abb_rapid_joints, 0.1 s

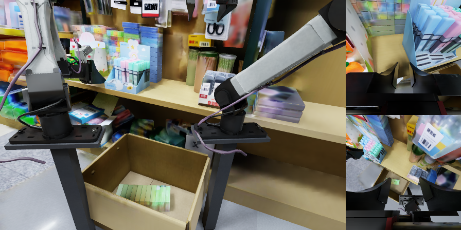R joints 40 47 73 -66 31 23, 192 -169 309, 83 2 -55, 3 -100 1, 87. L joints 19 122 46 52 64 14, 434 221 30, 67 -72 -18, -72 -69 12, 32. Camera -416 -4 285, 88 -12 -46, -11 -99 5
T_ROB_R: MoveAbsJ [39.6,47.1,73.4,-66.2,31.0,22.8], vmax, fine, tool0;
T_ROB_R: g_MoveTo 87.0;
T_ROB_L: MoveAbsJ [19.1,122.1,46.4,51.8,64.4,14.4], vmax, fine, tool0;
T_ROB_L: g_MoveTo 31.8;

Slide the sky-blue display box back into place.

T_ROB_L: MoveAbsJ [15.8,125.6,51.3,55.5,60.1,10.2], vmax, fine, tool0;
T_ROB_L: g_MoveTo 30.9;
